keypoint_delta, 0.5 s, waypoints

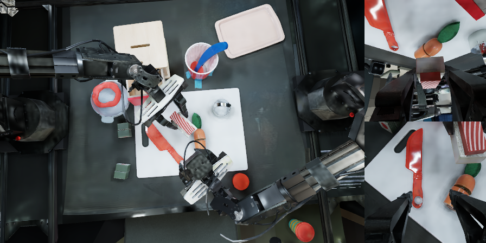R 21 615 -29, -49 72 49, 73 3 68, 53. L -9 596 79, 42 81 -40, 67 1 74, 36. Camera 706, 0 99 13, 100 0 0

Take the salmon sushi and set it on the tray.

R511417578523534455526530476 L500500500476499473525500527
